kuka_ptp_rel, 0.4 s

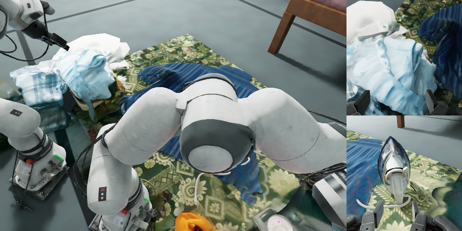R joints -60 35 -19 -98 75 109 -124, 361 -833 199, 82 13 -56, 12 -99 -5, 51. L joints 7 -63 4 -160 -1 127 10, 355 284 410, 49 1 -87, -1 -100 -2, 89. Camera -140 -482 881, 57 26 -78, 41 -91 0

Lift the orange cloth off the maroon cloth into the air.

R: PTP_REL {A1 1.03, A2 -6.68, A3 -0.32, A4 -8.44, A5 -12.83, A6 2.08, A7 12.51}
R: GRIP(50.5)
L: GRIP(89.2)
